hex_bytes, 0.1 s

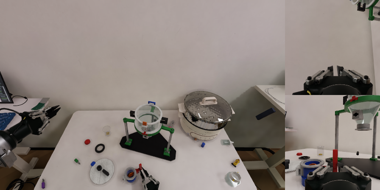R -15 780 298, -49 0 87, 87 0 49, 13. L -347 385 380, 31 21 93, 4 97 -23, 11. Camera 833, -1 65 76, 100 1 0

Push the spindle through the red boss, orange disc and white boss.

800800800800800800FFF7698147E47C5765808E0D
